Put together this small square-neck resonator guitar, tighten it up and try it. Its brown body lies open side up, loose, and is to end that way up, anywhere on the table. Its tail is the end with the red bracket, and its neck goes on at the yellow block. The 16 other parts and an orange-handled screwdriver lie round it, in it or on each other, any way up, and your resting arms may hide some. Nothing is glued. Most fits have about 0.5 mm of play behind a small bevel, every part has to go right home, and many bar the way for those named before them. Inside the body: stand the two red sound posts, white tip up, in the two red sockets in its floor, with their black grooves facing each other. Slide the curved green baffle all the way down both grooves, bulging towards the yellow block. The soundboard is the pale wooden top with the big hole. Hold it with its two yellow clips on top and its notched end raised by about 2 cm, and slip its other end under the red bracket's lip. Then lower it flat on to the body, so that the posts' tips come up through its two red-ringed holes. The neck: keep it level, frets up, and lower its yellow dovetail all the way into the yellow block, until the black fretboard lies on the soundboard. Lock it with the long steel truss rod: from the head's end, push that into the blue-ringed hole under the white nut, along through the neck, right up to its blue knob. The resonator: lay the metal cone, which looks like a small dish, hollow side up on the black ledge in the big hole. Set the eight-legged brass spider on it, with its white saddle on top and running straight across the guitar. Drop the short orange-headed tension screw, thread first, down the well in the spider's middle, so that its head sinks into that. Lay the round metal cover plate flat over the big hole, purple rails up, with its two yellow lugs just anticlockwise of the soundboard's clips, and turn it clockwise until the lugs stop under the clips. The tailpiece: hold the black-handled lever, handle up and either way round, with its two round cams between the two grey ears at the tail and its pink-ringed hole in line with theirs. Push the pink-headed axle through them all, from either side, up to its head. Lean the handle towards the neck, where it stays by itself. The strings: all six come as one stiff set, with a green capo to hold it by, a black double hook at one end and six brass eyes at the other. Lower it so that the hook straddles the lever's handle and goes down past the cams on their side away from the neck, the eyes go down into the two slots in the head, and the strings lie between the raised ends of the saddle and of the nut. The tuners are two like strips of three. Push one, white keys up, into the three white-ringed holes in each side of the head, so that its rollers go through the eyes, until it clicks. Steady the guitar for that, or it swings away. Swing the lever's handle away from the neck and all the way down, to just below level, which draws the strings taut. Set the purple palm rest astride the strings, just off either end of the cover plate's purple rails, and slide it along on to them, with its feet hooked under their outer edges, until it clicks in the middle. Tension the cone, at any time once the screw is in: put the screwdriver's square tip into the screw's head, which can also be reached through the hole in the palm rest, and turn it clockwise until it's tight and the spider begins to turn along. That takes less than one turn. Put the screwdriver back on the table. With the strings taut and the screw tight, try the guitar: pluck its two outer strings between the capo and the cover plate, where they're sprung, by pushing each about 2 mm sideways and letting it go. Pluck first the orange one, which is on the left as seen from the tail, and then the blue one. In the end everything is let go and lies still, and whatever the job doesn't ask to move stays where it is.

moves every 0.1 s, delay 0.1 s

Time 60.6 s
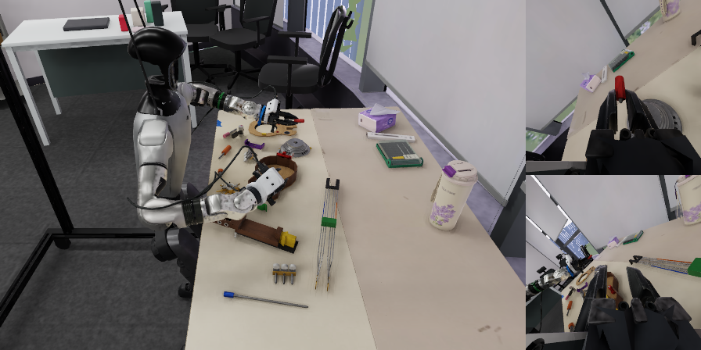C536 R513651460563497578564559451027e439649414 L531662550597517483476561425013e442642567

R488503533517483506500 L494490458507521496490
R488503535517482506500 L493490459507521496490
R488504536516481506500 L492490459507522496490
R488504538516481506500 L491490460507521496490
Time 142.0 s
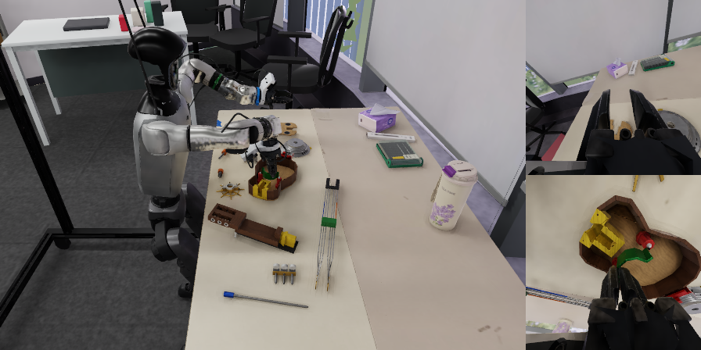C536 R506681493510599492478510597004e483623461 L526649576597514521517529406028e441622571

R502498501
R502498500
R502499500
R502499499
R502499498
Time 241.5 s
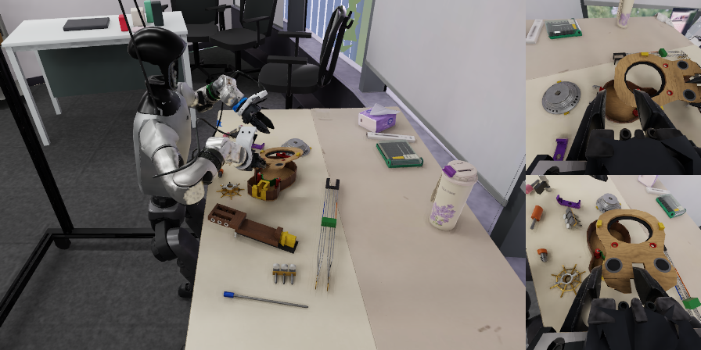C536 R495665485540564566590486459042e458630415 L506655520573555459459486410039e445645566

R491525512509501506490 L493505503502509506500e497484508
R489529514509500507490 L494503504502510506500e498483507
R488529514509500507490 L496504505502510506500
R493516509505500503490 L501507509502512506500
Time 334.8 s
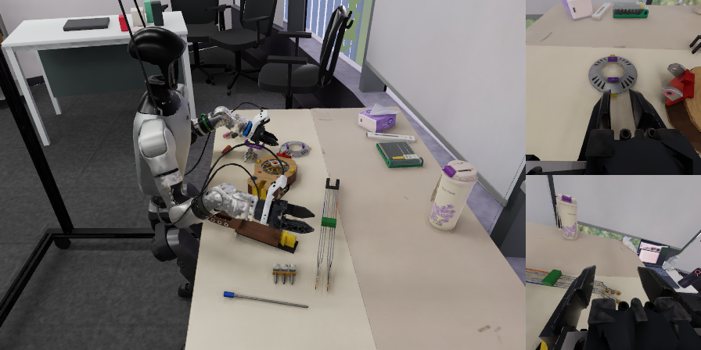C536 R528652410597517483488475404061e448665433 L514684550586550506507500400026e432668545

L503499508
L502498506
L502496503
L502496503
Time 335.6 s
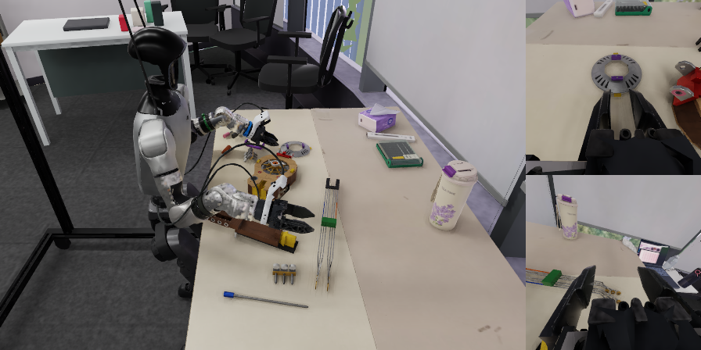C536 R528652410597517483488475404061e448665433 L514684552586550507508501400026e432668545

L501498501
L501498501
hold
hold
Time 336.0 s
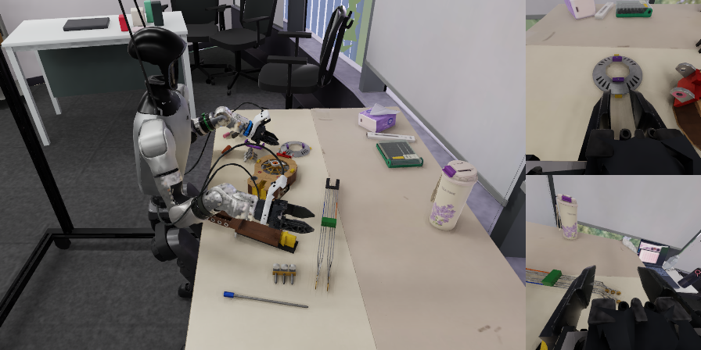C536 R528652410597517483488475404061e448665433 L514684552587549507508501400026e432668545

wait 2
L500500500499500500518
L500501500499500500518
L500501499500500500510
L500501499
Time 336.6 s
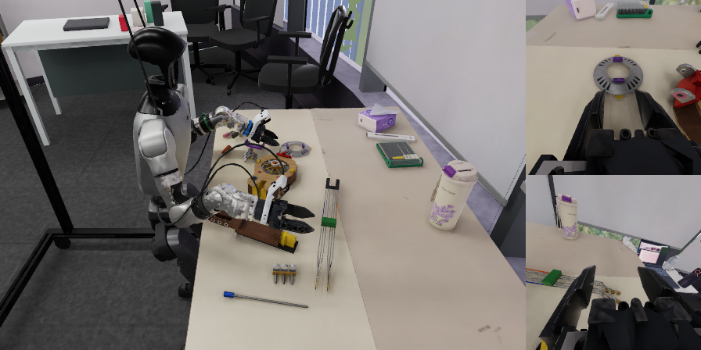C536 R528652410597517483488475404061e448665433 L514684552587549507508501400043e432668545

hold
hold
hold
L507504500
L513507501
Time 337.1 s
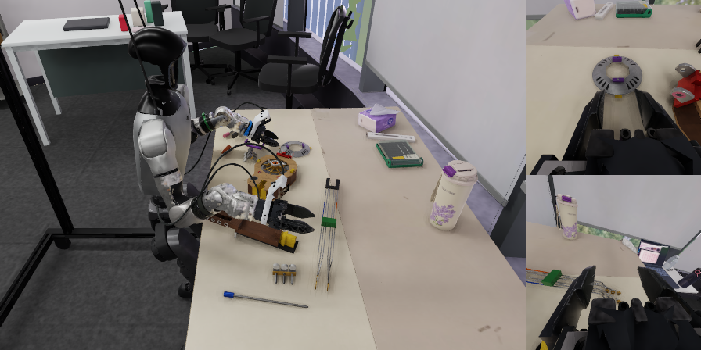C536 R528652410597517483488475404061e448665433 L515684552587549507508500400043e433668545

L514508502
L511508502
L509507502
L509506502
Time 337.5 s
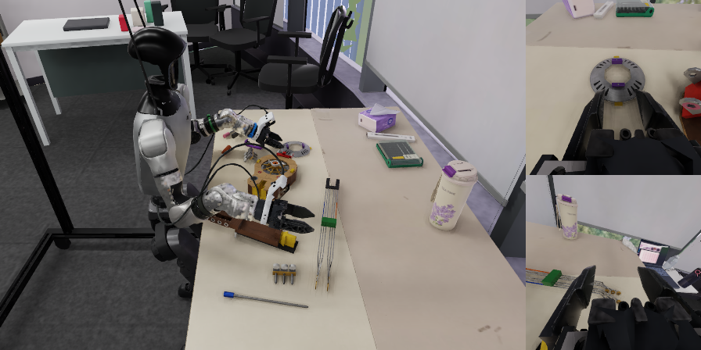C536 R528652410597517483488475404061e448665433 L519687552587549507508500400043e436668545

L509505502
L508504502
L508504501
L508503501
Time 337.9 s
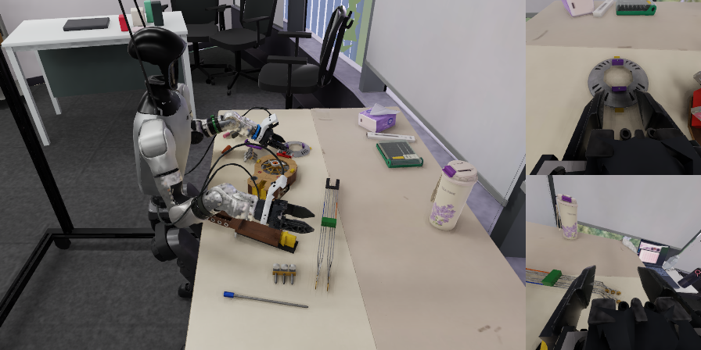C536 R528652410597517483488475404061e448665433 L522688553587549507508500400043e438668545

L505502501
L503501501
hold
hold
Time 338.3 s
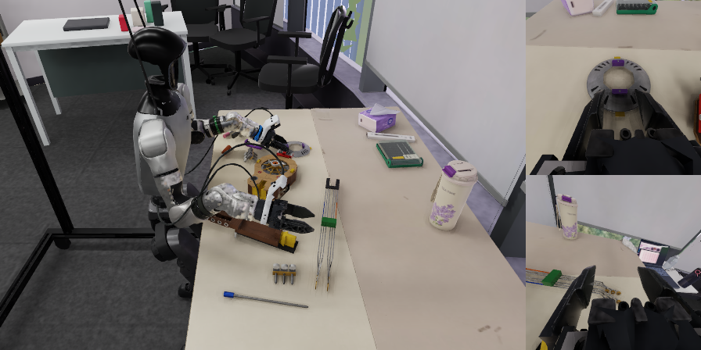C536 R528652410597517483488475404061e448665433 L523689553586550507508500400043e439667545

hold
hold
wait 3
L500500500499500500465
L500500500499500500465
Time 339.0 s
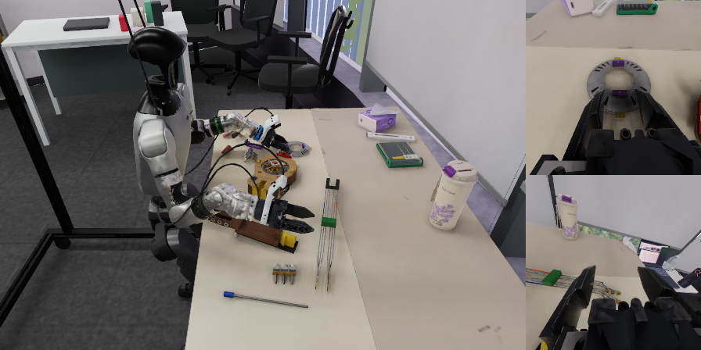C536 R528652410597517483488475404061e448665433 L524689553587549507508500400030e440667545

L500500500500500500478
L500500500500499500487
L500500500500499500487
L500500500500500500487
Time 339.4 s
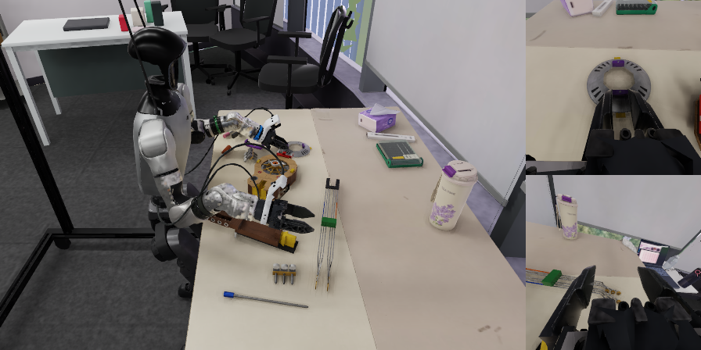C536 R528652410597517483488475404061e448665433 L524689553587549507508500400022e440667545

hold
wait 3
L500484499498499498490
L500468497497497497490
L500452491495496493490
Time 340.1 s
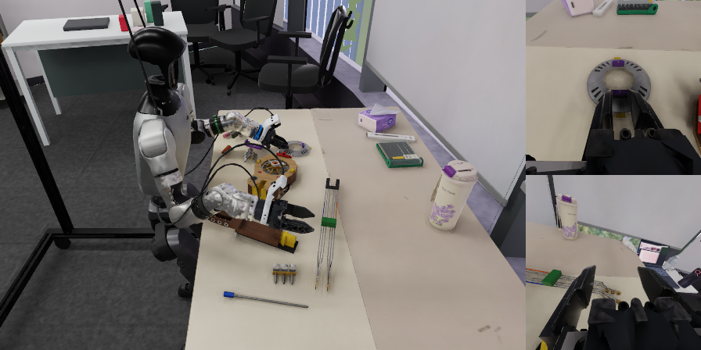C536 R528652410597517483488475404061e448665433 L523685553587549508510499400022e441667544

L499446484493496492490
L492450475495498493490
L487453470497501495490
L483468470500504498490
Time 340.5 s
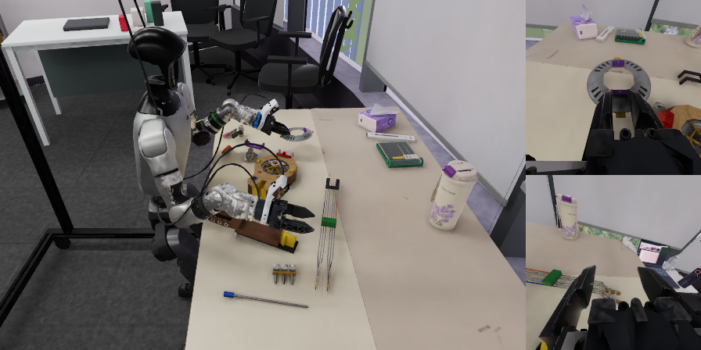C536 R528652410597517483488475404061e448665433 L522667546591541508513492401022e445668540

L483479473502505500490
L484489476504505501490
L485489475504505501490
L485493474504506501490
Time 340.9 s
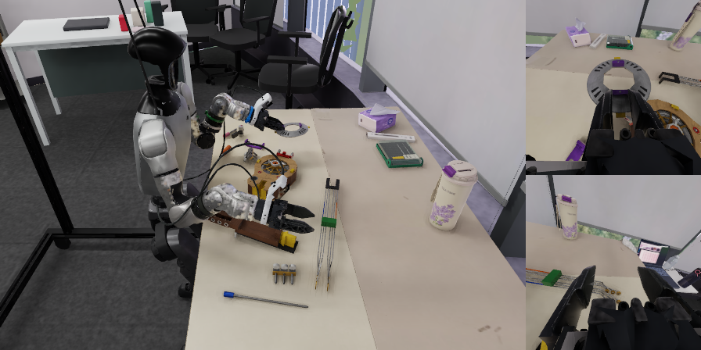C536 R528652410597517483488475404061e448665433 L517661539591541508511496401022e448668537

L484497468502509502490
L484502468502509503490
L483504469503509504490
L482511466503508505490
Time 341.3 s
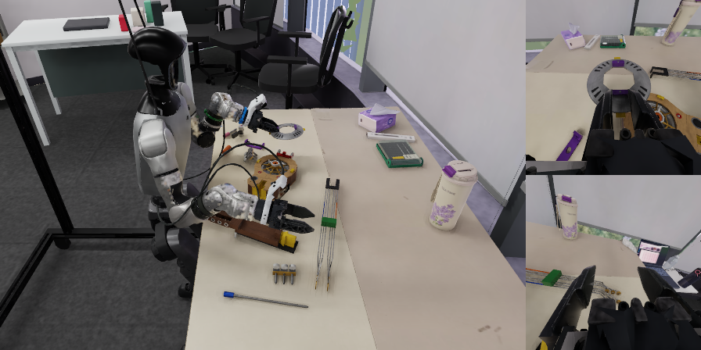C536 R528652410597517483488475404061e448665433 L512659530591541503503501400022e448668537

L482517463501508507490
L484518465501507506490e488505498
L489512475501506504490e491501507
L492511480500503503490
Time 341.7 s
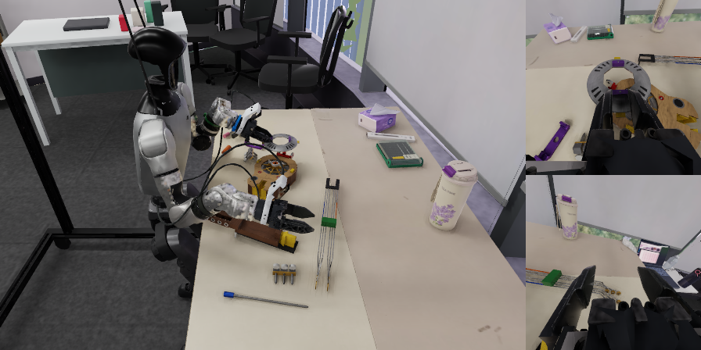C536 R528652410597517483488475404061e448665433 L507664520588547497495503400022e445669536

L494511481498502503490
L494513483498501503490e491502501
L496509489e494499509
L497507490
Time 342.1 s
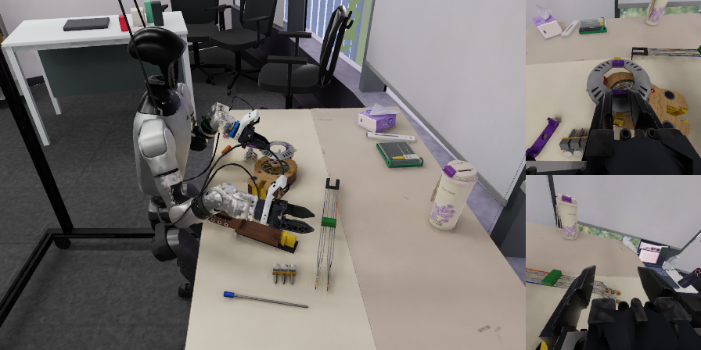C536 R528652410597517483488475404061e448665433 L505667516587549496494503400022e443670536

L497506488498502501490
L496508490
L496507491e497500504
L497506491499501502490e498499504
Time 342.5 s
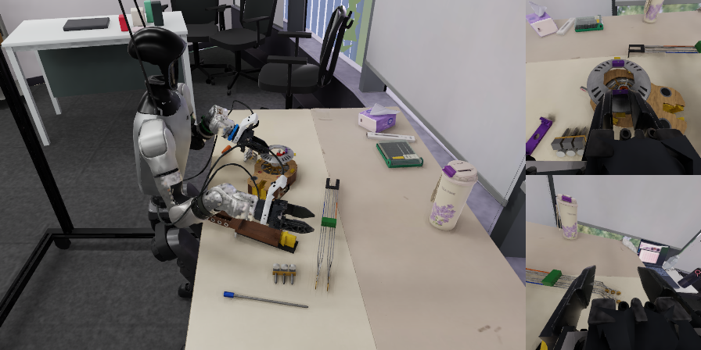C536 R528652410597517483488475404061e448665433 L504669513587549495493502400022e442669538

L497506490
L497507491498501502490
L498505494
L499503498
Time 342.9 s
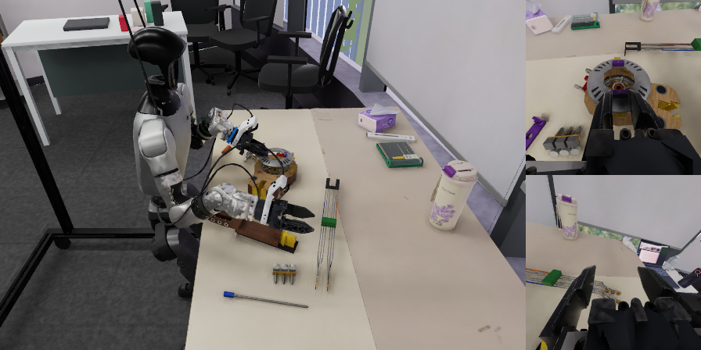C536 R528652410597517483488475404061e448665433 L504670510586550493492501400022e441669539

L499502499
L499502499
L499502498
L499502499
L499502499
hold
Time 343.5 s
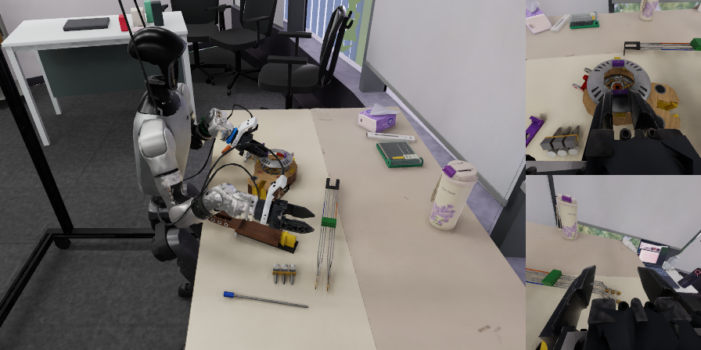C536 R528652410597517483488475404061e448665433 L503670510586550493491500400022e441669539

hold
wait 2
L500505500
L500508500
L500509501
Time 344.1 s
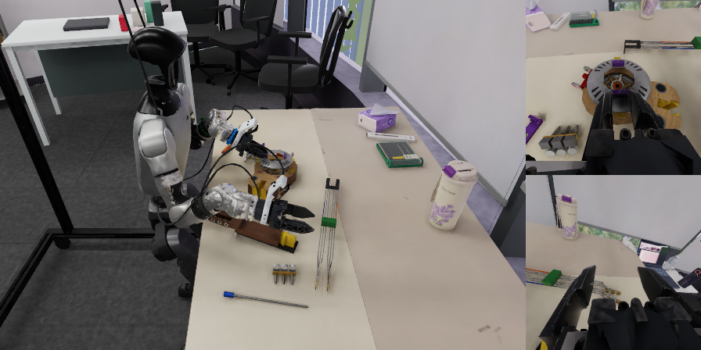C536 R528652410597517483488475404061e448665433 L503672510586551493492500400022e440670539

L501505500
L501505500
L501506500
L500507501
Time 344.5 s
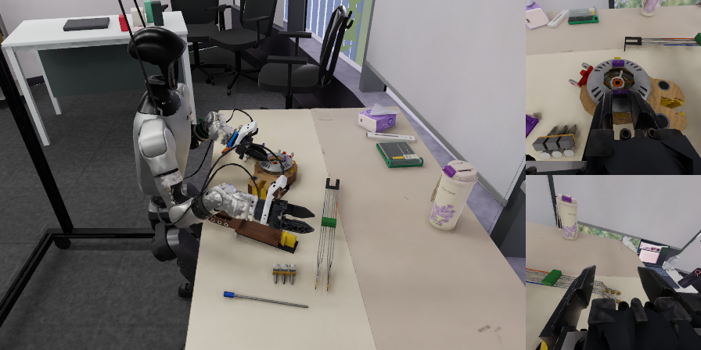C536 R528652410597517483488475404061e448665433 L503675510586551493492500400022e438670540

L501507500
L501504500
hold
hold
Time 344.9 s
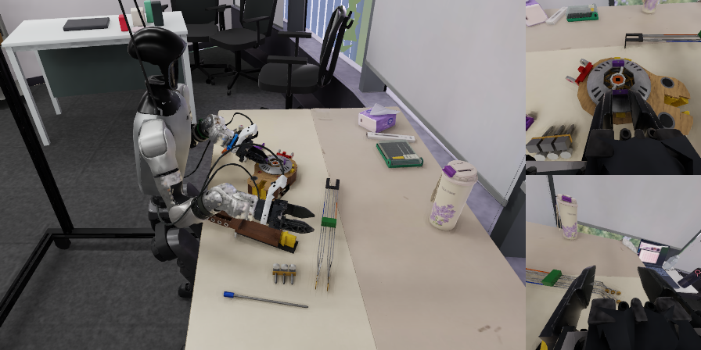C536 R528652410597517483488475404061e448665433 L503677510586551493492500400022e436669541

hold
hold
L500500501501499499490
hold
hold
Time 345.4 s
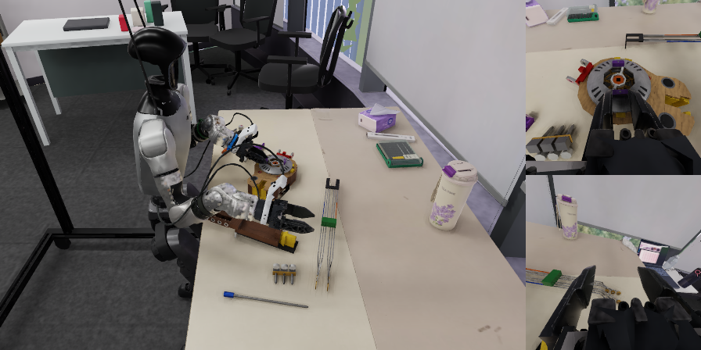C536 R528652410597517483488475404061e448665433 L503677510586550494492501400022e436669541

hold
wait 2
L500501500
L499503500
L500504500
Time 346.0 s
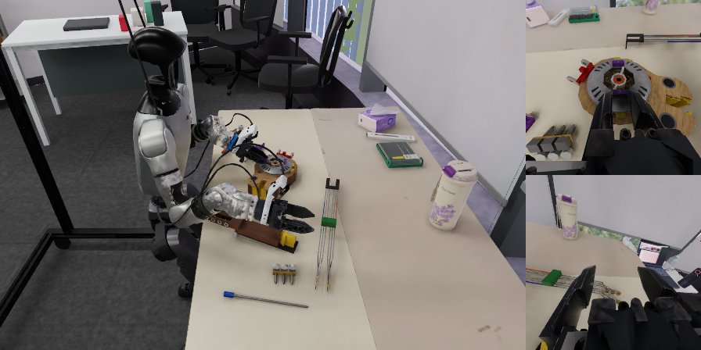C536 R528652410597517483488475404061e448665433 L503677510586550494492501400022e436669541

L500504500
L500505500
L500505500
L500504500
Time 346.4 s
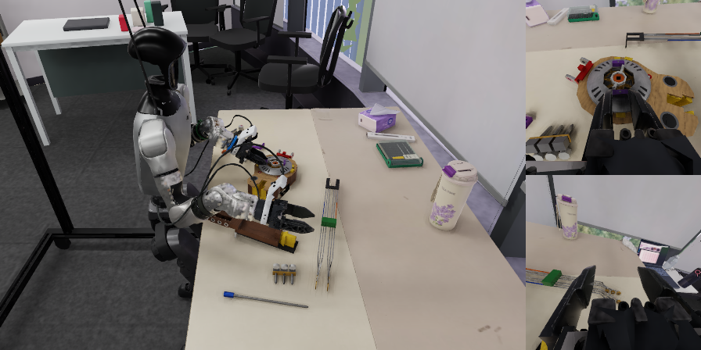C536 R528652410597517483488475404061e448665433 L503678510586550494492501400022e435669541

L500502500
hold
hold
L500503500500500502490
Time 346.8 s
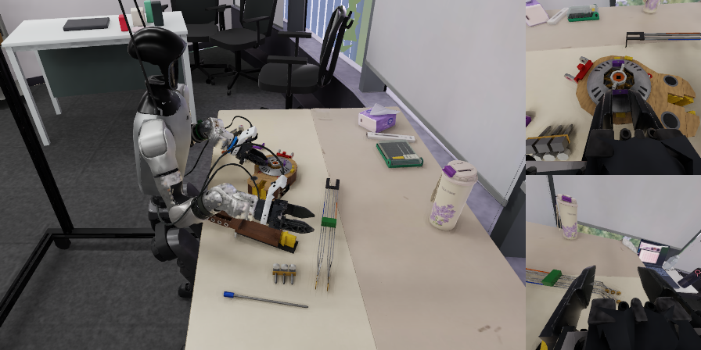C536 R528652410597517483488475404061e448665433 L503678510587550494493501400022e435669541

L500504501501500503490
L500503501501500503490
L500503501
L499503501
L499504501
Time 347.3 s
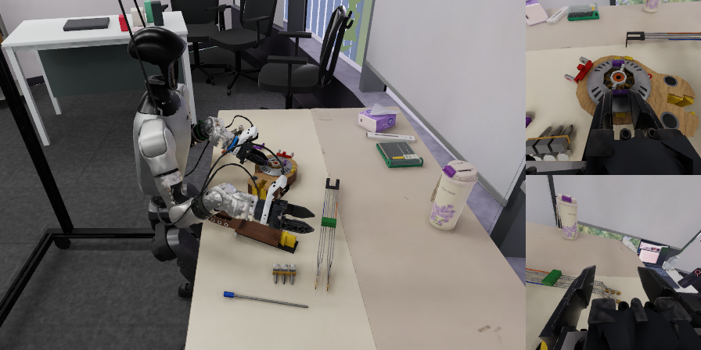C536 R528652410597517483488475404061e448665433 L504678510586551494493501400022e436669541

L499503501
L499502501
L500501500
hold
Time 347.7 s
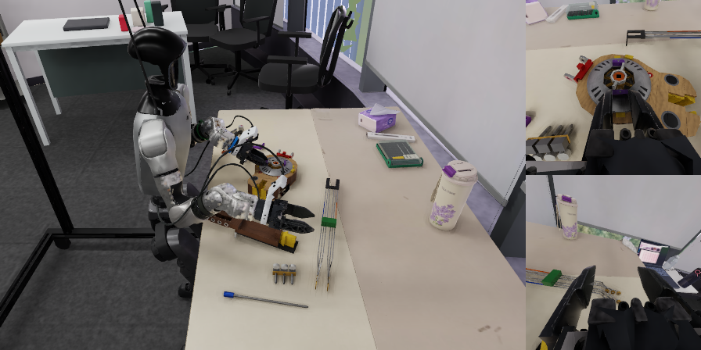C536 R528652410597517483488475404061e448665433 L504679510586551494493501400022e436669541

L499501501500501501490
L499501501500503501490
L499501502500505500490
L499501501500505500490
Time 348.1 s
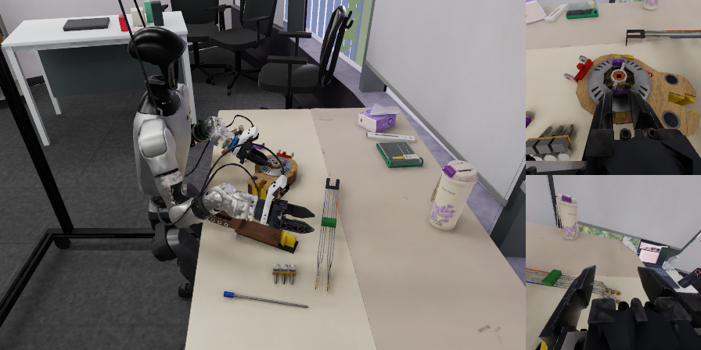C536 R528652410597517483488475404061e448665433 L504679510585552492490501401022e436669542

L499501502500505500490
L499501502500505501490
L499501501500503501490
L498501501
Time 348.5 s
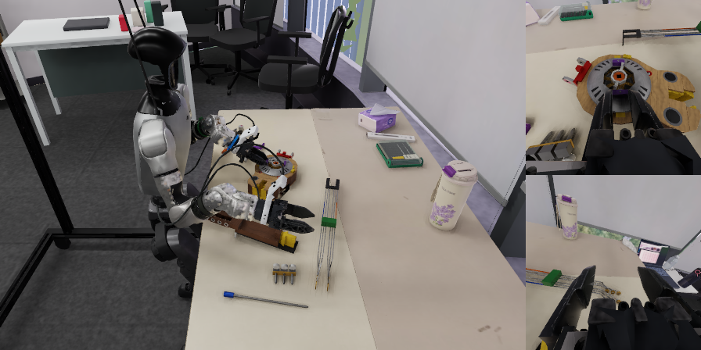C536 R528652410597517483488475404061e448665433 L504679511585552487485501401022e436668545

L499501500
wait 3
L499501501501505500490
L500501502501509500490
L500501503500511500490
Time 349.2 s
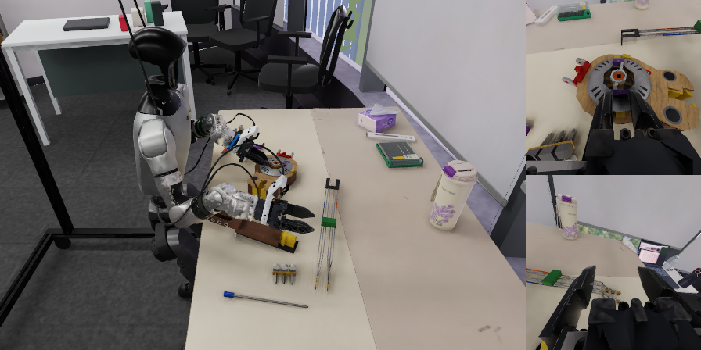C536 R528652410597517483488475404061e448665433 L504679511584551483480502402022e436667547

L501501503499511500490
L501500503500511500490
L501501504500511500490
L501501504500511500490
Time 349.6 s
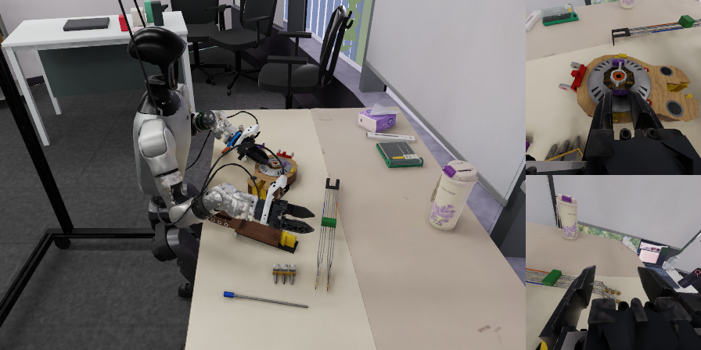C536 R528652410597517483488475404061e448665433 L504679511581551471466501406022e435662554

L502501504500511500490
L502501504501511500490
L502501505501511500490
L502501504501508500490
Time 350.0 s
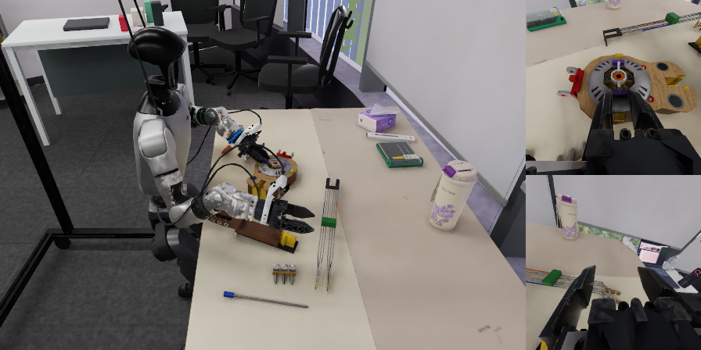C536 R528652410597517483488475404061e448665433 L504679512576551460453501412022e435659558

L502501503501504500490
L501501502
L501501502
L501501502
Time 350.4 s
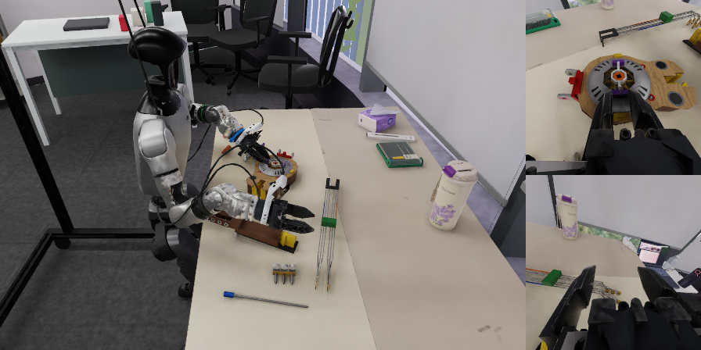C536 R528652410597517483488475404061e448665433 L504679512575551458451500413022e435657559

L501501502
L501501502
L501501502
L501500502501500500515
L501500502501500500515
L502498502500500499511
L501498500
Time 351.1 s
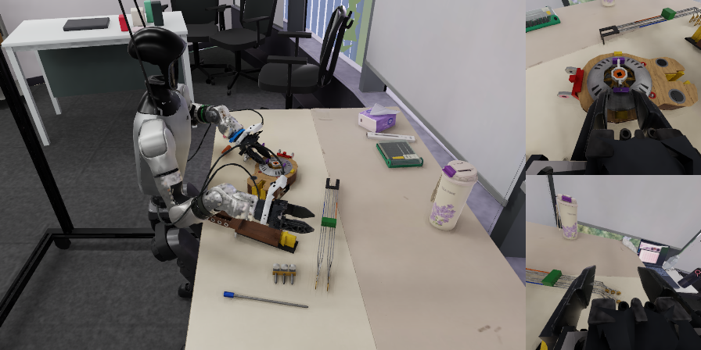C536 R528652410597517483488475404061e448665433 L504679513574552458451501413035e435657559

L501498500
L501498500
L501498501
L501498501
L501498500
